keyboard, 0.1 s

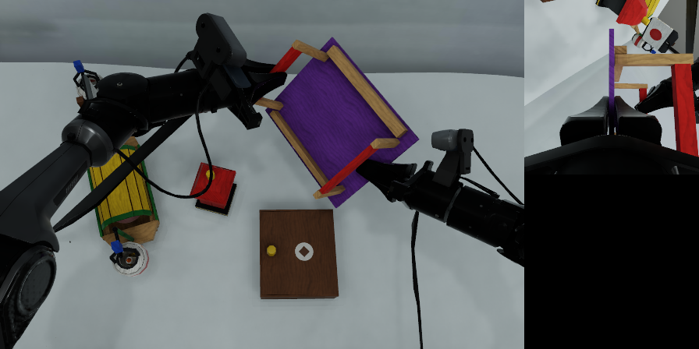R 153 605 244, -77 35 54, -58 -74 -34, 5. L 20 561 368, 86 31 40, -45 11 88, 8. Camera 791, 0 93 36, 100 0 0

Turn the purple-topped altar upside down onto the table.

R> x5 L> x8
